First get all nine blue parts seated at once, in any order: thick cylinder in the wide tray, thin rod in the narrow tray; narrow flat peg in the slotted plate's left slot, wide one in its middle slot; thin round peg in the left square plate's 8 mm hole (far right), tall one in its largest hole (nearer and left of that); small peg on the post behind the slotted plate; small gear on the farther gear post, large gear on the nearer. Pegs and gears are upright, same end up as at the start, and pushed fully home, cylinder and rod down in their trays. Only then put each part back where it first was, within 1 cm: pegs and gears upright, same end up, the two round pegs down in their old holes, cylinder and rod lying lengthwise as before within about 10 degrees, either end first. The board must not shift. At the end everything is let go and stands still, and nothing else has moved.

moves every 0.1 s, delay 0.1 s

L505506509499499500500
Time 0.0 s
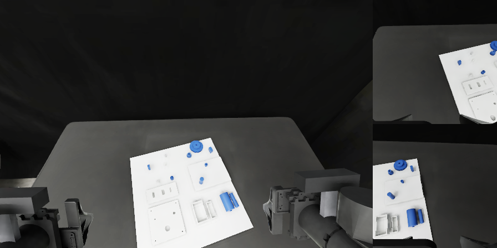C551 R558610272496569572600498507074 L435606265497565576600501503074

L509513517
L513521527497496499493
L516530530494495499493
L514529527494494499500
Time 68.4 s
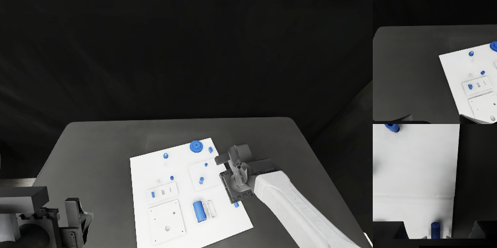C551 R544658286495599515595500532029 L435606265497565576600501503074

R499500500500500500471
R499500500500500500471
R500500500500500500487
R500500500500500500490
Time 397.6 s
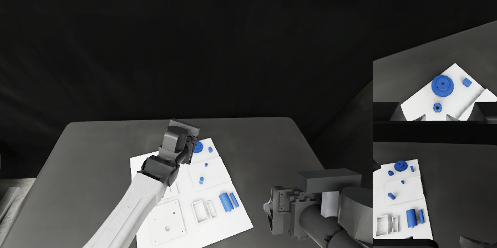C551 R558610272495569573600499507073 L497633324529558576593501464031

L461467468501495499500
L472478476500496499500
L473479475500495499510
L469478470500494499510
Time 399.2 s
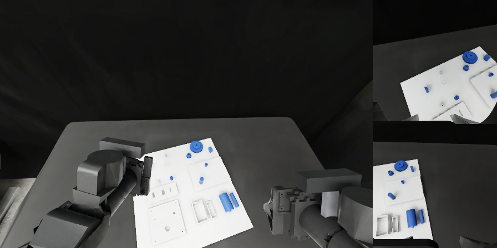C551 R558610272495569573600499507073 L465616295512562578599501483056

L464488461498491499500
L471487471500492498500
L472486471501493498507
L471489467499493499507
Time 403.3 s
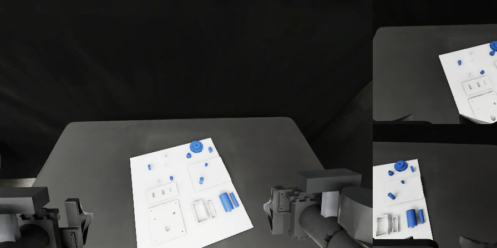C551 R558610272495569573600499507073 L435606265497565576600501503073

done
